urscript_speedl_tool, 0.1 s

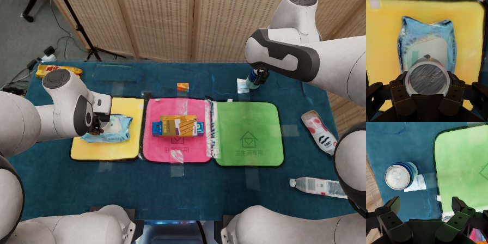R 289 707 460, 0 100 0, -17 0 -99, 84. L -322 796 289, -1 100 0, 0 0 -100, 59. Camera 880, 0 94 34, 100 0 0

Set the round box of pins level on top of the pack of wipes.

speedl(in_tool([0.000, 0.000, 0.000, 0.00, 0.00, 0.00]), a=5) # right
rq_move(1) # right
speedl(in_tool([-0.001, 0.000, 0.011, 0.00, 0.00, 0.00]), a=5) # left
rq_move(198) # left
